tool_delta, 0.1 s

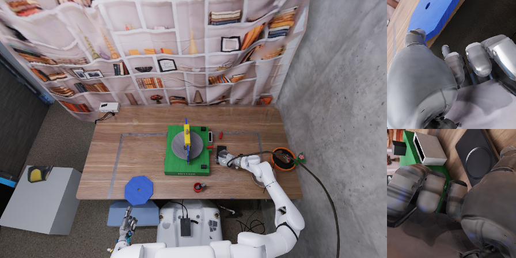R 220 1255 508, 8 65 76, 99 1 -11, 86, tips -63 -115 232, -59 -216 232, -19 -137 132, 1 -142 128, 18 -151 119. L -376 1298 169, 35 -7 93, 2 100 7, 38, tips -81 141 222, -81 190 223, -42 139 132, -21 145 131, -2 149 119. Camera 1304, 1 87 49, 100 -1 0

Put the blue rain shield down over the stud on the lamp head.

R500500500500500500502t500500500i500500500m500500500 L500501519500500500499i500500500
